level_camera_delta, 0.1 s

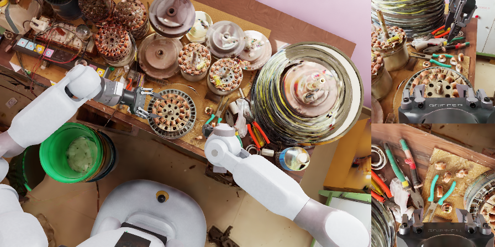R 120 1238 144, 3 95 32, -100 0 8, 59. L -70 1220 207, 76 64 -13, -16 -1 -99, 59. Camera 1351, 1 99 12, 100 -1 0

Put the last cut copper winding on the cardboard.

R501476497501499500501 L492476501501500500501
